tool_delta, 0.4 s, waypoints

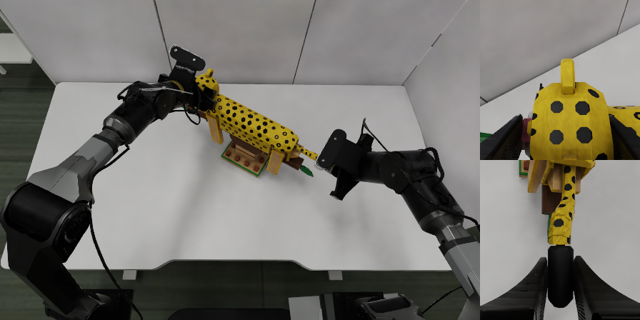R 217 634 292, -24 88 42, 50 -26 83, 19. L -87 625 494, 33 67 66, 87 6 -49, 61. Camera 856, 1 90 43, 100 -2 0

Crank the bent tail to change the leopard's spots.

R495486507500500500494 L500500500500500500460
